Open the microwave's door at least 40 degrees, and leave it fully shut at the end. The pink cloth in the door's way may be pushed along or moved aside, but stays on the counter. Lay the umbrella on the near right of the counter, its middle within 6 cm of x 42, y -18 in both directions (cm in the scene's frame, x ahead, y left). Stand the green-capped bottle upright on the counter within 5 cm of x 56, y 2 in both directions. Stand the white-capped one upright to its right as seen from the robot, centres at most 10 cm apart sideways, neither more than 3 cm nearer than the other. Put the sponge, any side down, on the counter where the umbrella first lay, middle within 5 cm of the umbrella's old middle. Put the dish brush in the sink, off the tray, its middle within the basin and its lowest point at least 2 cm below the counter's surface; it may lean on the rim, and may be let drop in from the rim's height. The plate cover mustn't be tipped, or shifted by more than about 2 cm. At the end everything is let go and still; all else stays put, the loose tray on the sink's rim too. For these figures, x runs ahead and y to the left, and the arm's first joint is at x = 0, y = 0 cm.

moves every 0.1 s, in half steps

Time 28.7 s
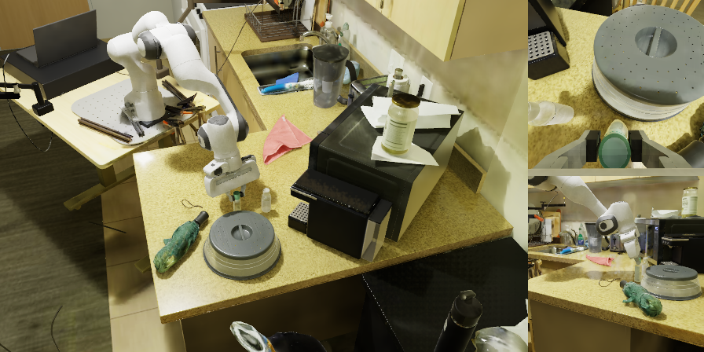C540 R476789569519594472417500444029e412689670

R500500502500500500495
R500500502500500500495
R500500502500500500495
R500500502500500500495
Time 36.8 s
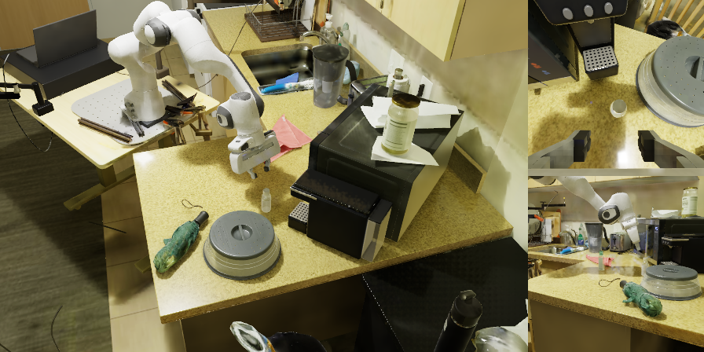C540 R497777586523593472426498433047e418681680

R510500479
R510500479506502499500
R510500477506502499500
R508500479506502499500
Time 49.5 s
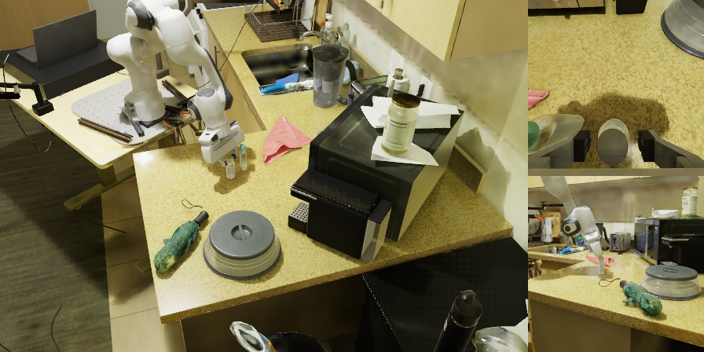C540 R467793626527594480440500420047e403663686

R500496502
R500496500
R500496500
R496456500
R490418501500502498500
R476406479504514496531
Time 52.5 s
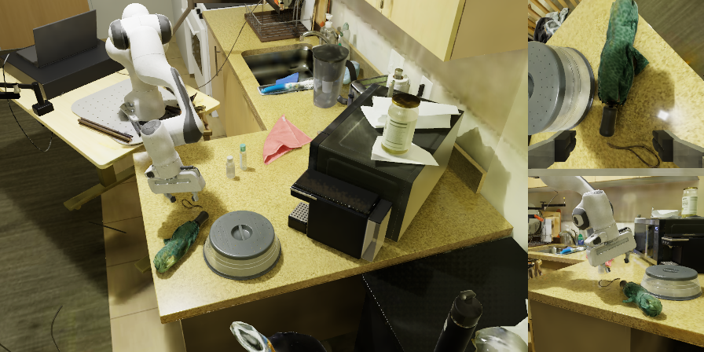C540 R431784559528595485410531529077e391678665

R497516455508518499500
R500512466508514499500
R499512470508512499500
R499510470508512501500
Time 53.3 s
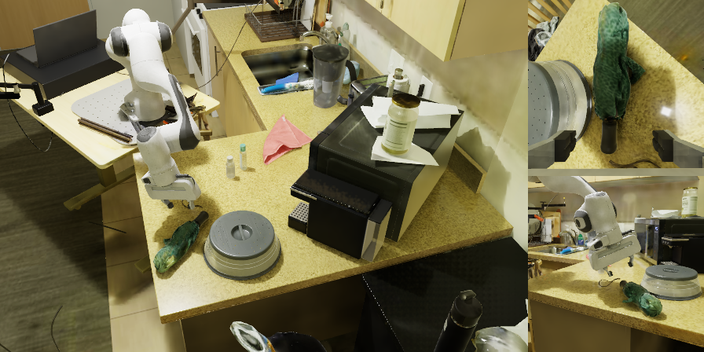C540 R429787554529595485413532538077e391684662

R502508482506508501500
R504506484506506501500
R505504486506506503500
R505504488504504502500
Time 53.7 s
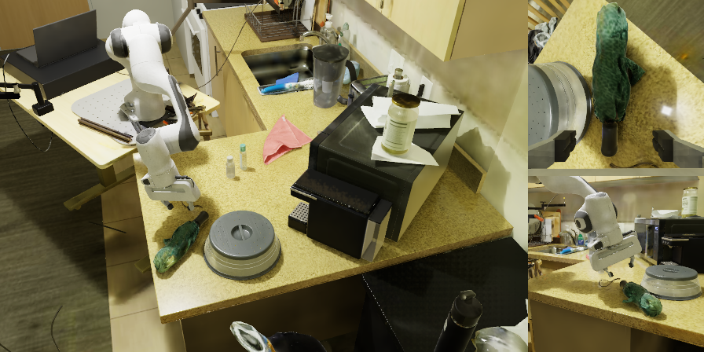C540 R429787553529595486414532539077e391685662

R505504488504504502500
R503504488504504502500
R503504488504504502500
R503504488504504502500
R503504490504504502500
R503504490504504502500
R503504490504504502500
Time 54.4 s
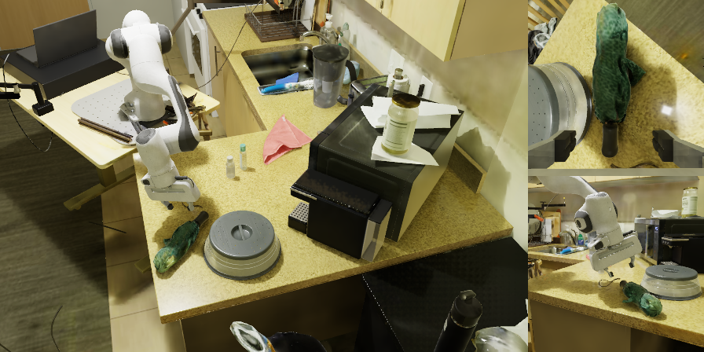C540 R429787552529595486414532539077e391685661

R505504492
R505504492
R505502492
R503502494
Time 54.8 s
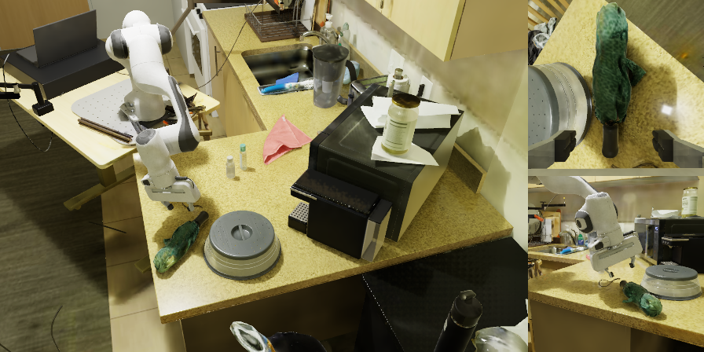C540 R429787552529595486414532540077e391685661

R503502494
R503502494
R503502494
R503502494
R503502494
R503502494
R504504496
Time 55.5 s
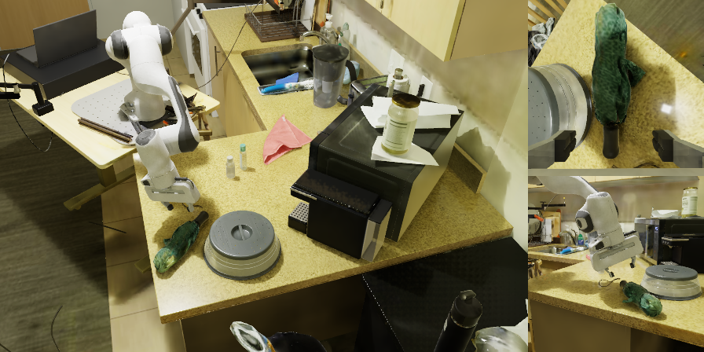C540 R429787552529595487415532541077e391686661

R504504498
hold
hold
hold
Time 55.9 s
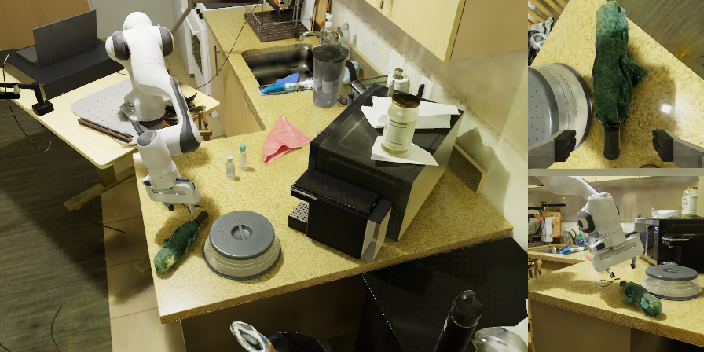C540 R430788551528595487415531542077e392687661

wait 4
R511524493498502498500
R522552486496506496500
R528572481496506496500
R533580477494506495500
R531574477495504493500
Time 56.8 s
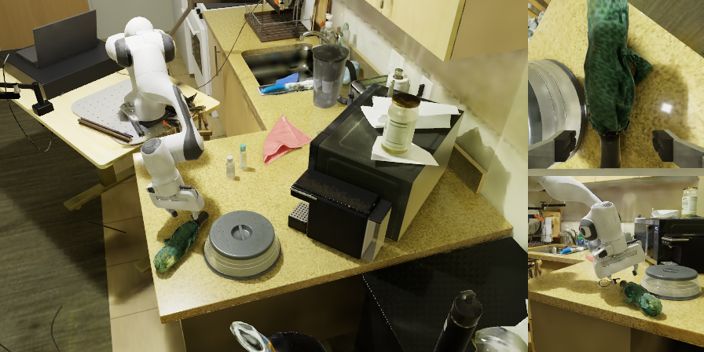C540 R432796551528595487415531543077e393693659

R527560477495504493500
R523546476495504493500
R519532476495504493500
R516526480494504495500
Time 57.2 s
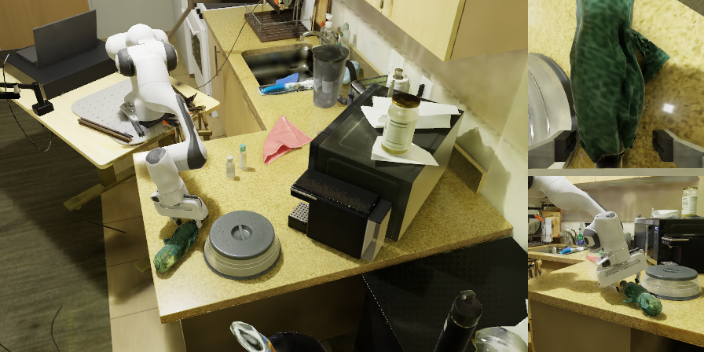C540 R435804550528595487415531543077e395701657

R514522481494504495500
R514520483494504495500
R512520485494502495500
R509516487494502495500
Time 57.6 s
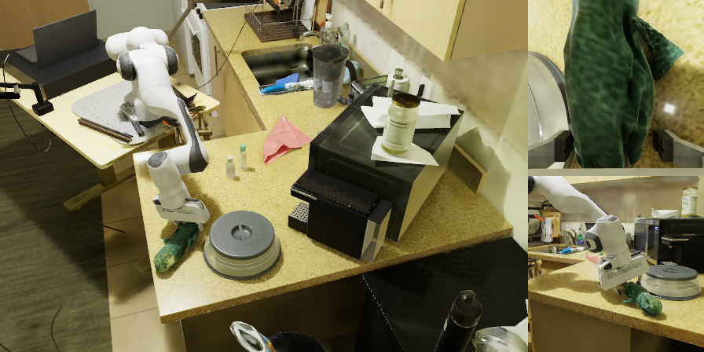C540 R436807549528595487415531543077e395704656

R507512489494502495500
R507506489494502495500
R507502489494504495500
R505502490494504495500
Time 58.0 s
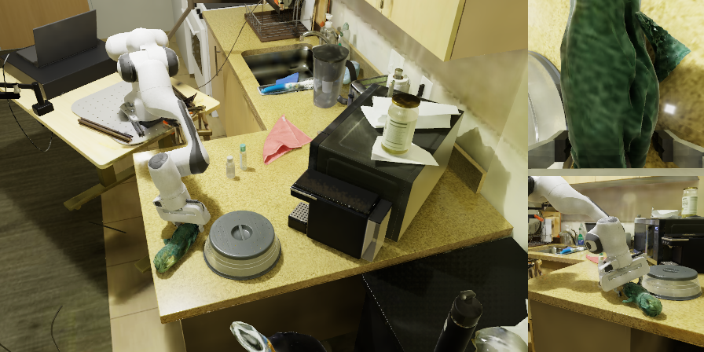C540 R436808548529595487415532543077e395705656

R505500492494504495500
R503498492494502495500
R503498492496502496500
R503498494496502496500
R503498494496502496460
R503498494496502496460
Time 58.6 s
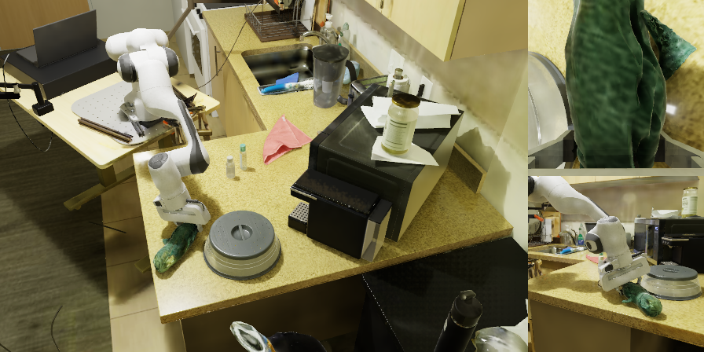C540 R436807548529595486416532543063e395705656

R503500494496502496460
R500500496496502496460
R500500496496502496460
R500500496496502496460
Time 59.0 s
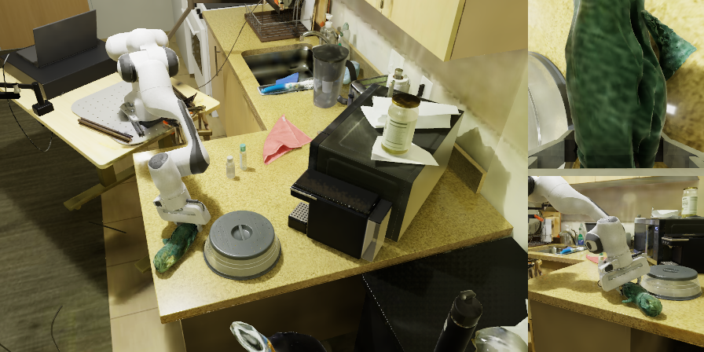C540 R437807548529595486416532543061e395706656

R501500494496502496490
R501500494496502496490
R500500496
R500498496
R500498496
R500498496
R500498496
R500498496
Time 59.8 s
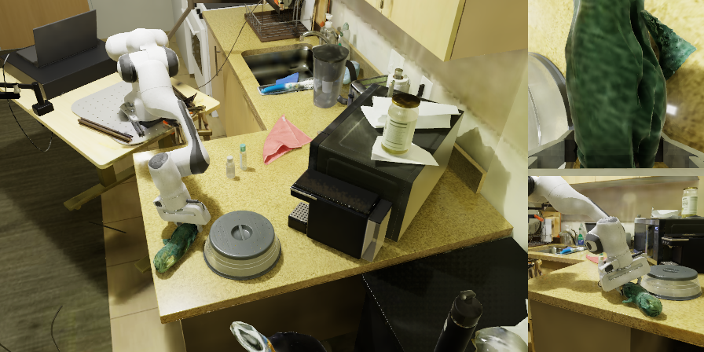C540 R437807548529595485416532543061e395706656

hold
hold
hold
hold
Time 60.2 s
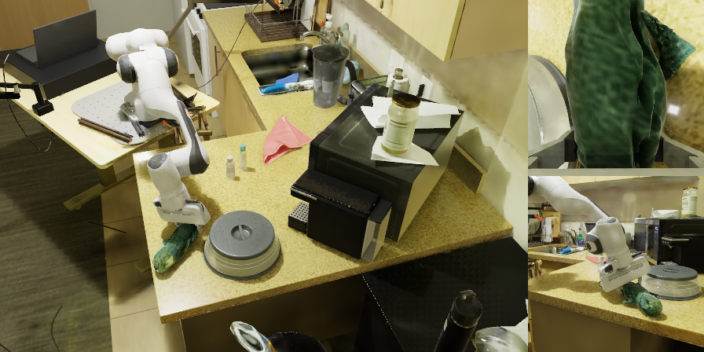C540 R437807547530594484417534544061e395706656

hold
hold
R499462506
R499424512
R494408538
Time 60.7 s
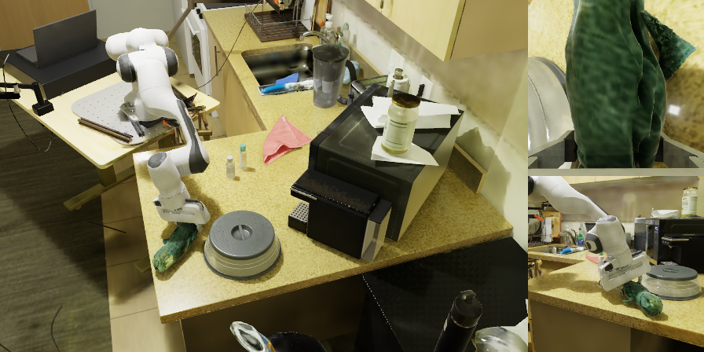C540 R437805547531594484417535544061e395703656

R489400567
R486422597
R482446617
R479466628
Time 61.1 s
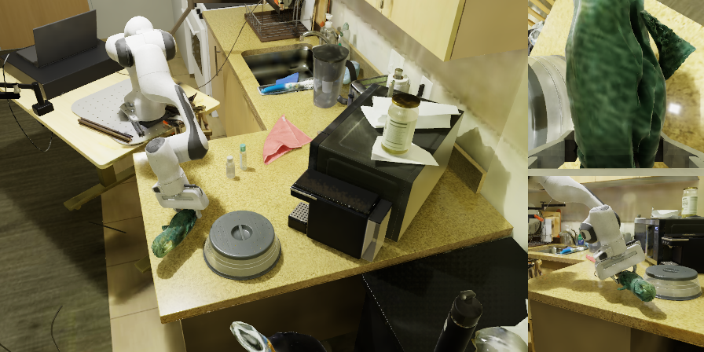C540 R436796555532593483418536544061e394690660

R476476632
R474478630
R475474628
R475472626
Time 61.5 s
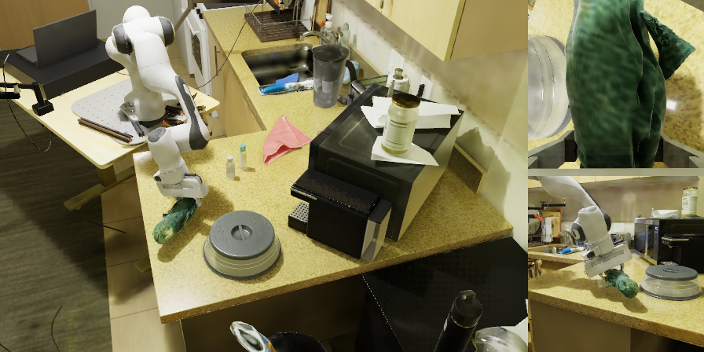C540 R434797571531594484417535544061e393679665

R475470624
R473468622
R473470620
R474470618
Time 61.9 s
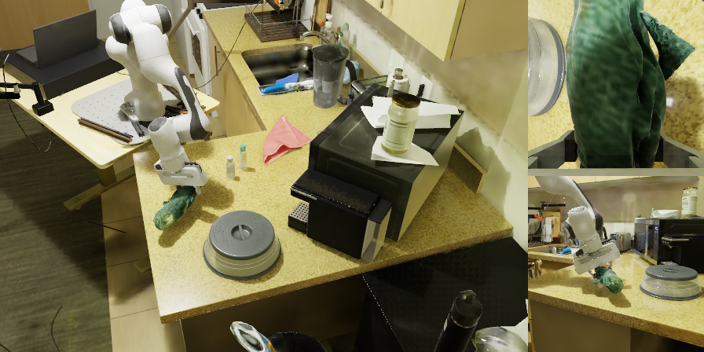C540 R432797586531594484417534544061e391671670

R474470618
R474470616
R474470614
R474472612
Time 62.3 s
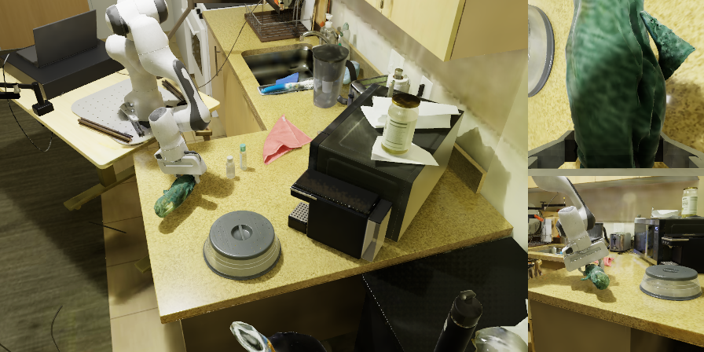C540 R430797602531594485417534544061e388665675

R474472612
R475474610
R475474608
R475476606
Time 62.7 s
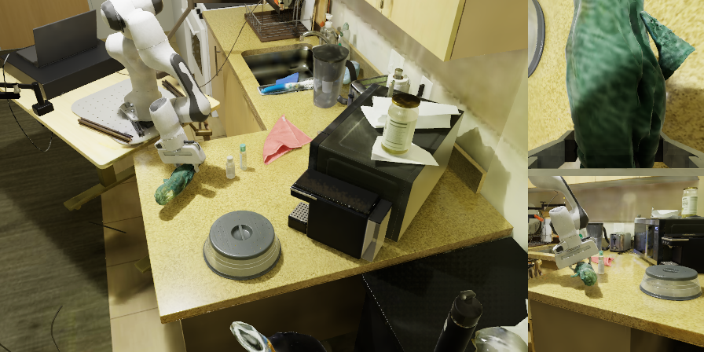C540 R428796617531594485417534545061e383660678

R475478604
R476496598
R477512590
R481538564
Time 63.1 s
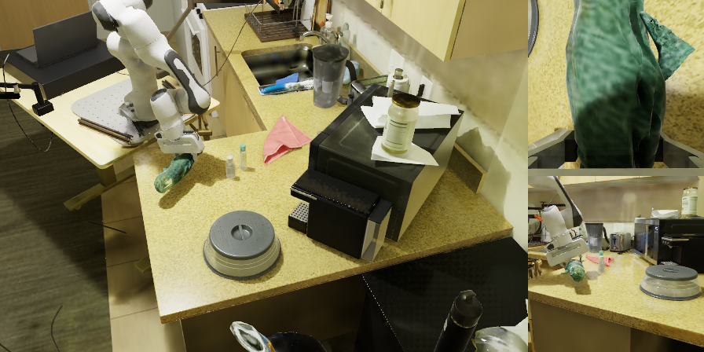C540 R425796632530594484417534544061e374660677

R490562539
R500570516
R508568503
R515546495
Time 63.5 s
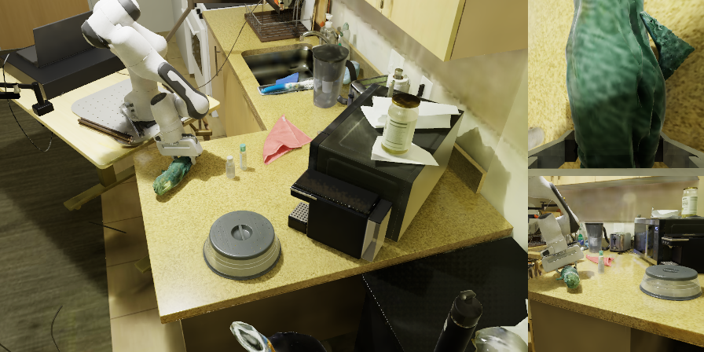C540 R422805637528595485416532545061e366669668

R517524488
R518508486496498496490
R516500484496498496490
R513498487
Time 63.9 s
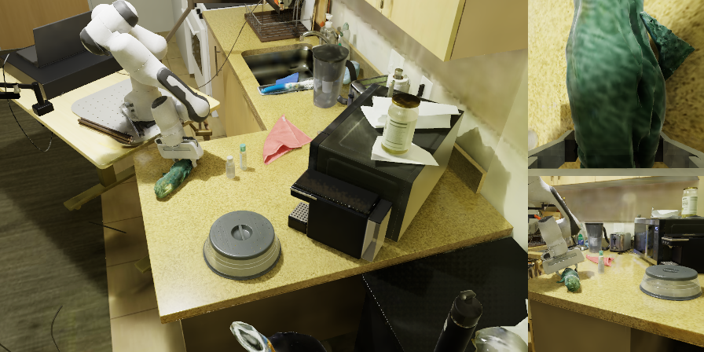C540 R423807636529595485417532545061e364673665

R511498489
R511498489
R511498489
R511498489496498496518
R511498489496498496518
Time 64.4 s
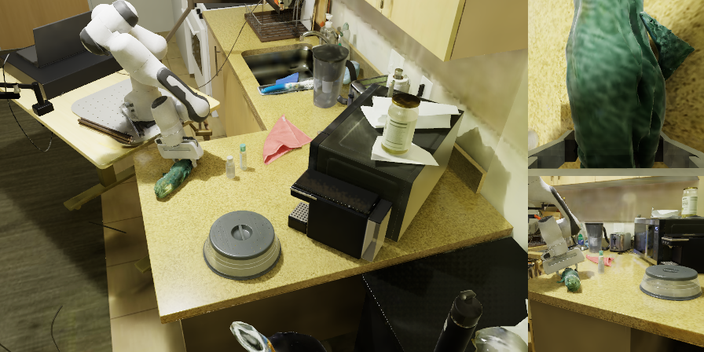C540 R423807636529595485417532545068e364673665

R511498491496498496517e500502500
R511502493e502502498
R508504497
R506506503
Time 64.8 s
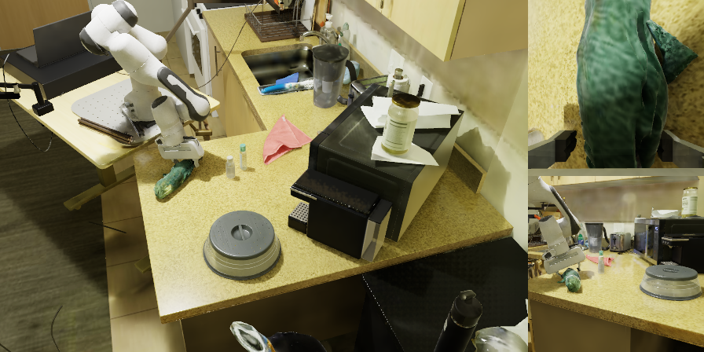C540 R423806635530594483416534543076e364673665

R504506504
R504506504
R502458500
R499410494
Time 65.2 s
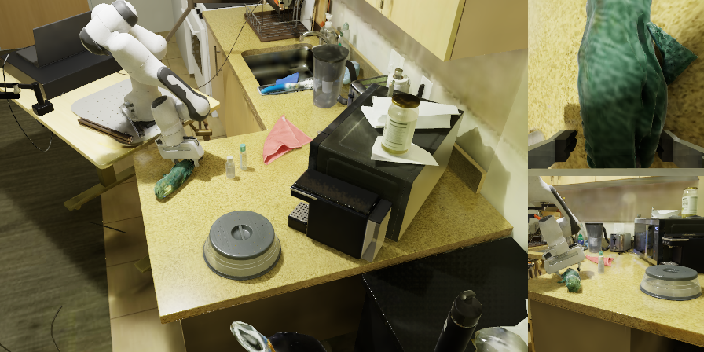C540 R424805634530594483417534543076e365671667

R497384494
R495366493
R494374499e596360683
R493386507e581388673
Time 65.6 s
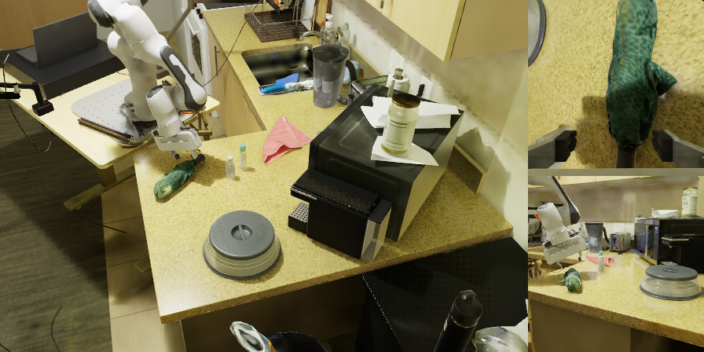C540 R423790630531593483417536542076e373655682

R494420516
R496450520
R494478521506502501500
R494496519508502501500
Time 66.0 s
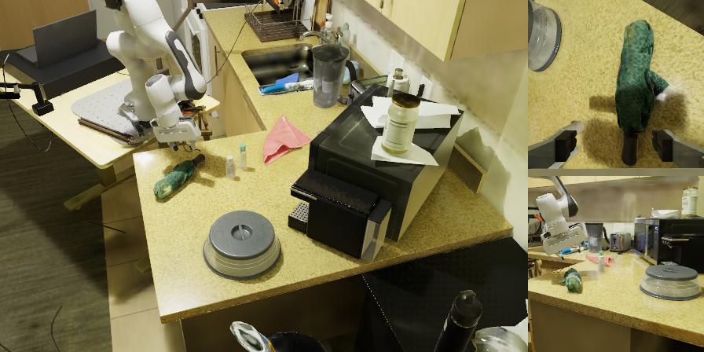C540 R423782631530593481416536542076e378648695

R496502516508502501500
R501502514508502499500
R503500512508500499500
R505498513508500499500
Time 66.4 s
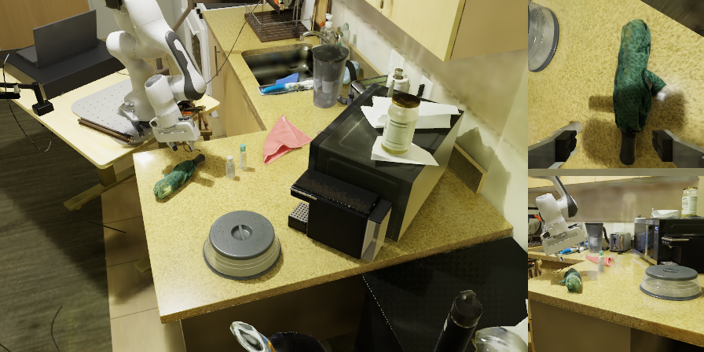C540 R422782631530594482417535542076e378648695

R503498512506500499500
R505498513506500499500
R505498513506500499500
R505498513506500499500
R505498513506500499500
R505498513506500499500
R505498513506500499500
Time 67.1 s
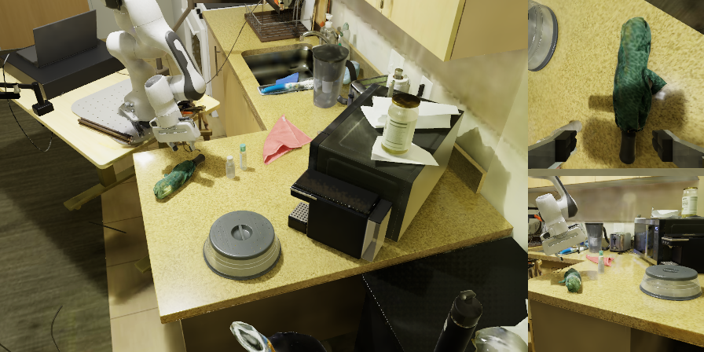C540 R423783631530594483417535543076e378648695

R503496510
R499496508
R497496506
R498496504
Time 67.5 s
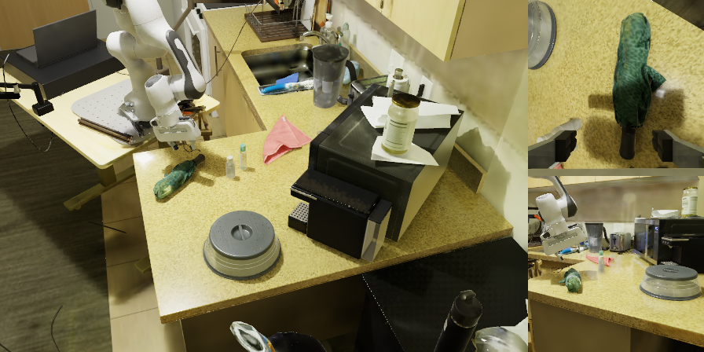C540 R423782632531594484417535543076e379647696

hold
hold
hold
hold
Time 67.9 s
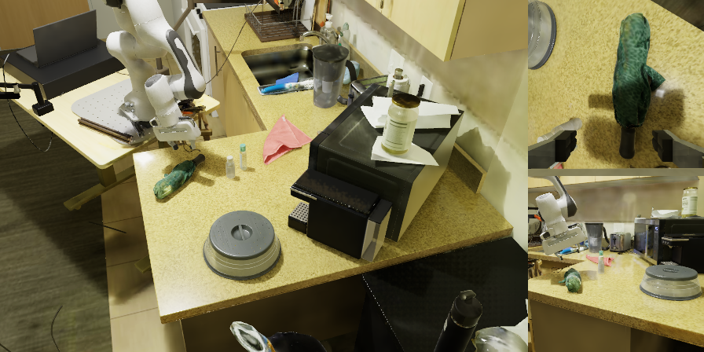C540 R423782632531594484417535543076e379647696

R504500502e502500502
R514500503500496502500e506500501
R531500507498488502500e512502499
R551502513496482502500e520504498
